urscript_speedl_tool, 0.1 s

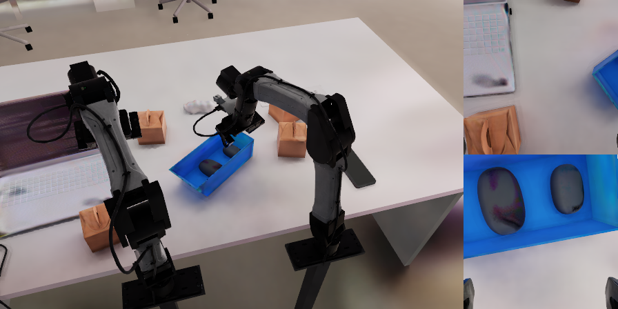R 13 762 798, -15 97 19, 77 -1 64, 91. L -300 625 651, -12 88 46, 96 -1 27, 98. Camera 938, 0 73 69, 100 1 0

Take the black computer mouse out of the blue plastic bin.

speedl(in_tool([0.056, -0.079, 0.096, 0.07, -0.12, -0.23]), a=5) # right
rq_move(21) # right
speedl(in_tool([0.000, 0.000, 0.000, 0.00, 0.00, 0.00]), a=5) # left
rq_move(0) # left
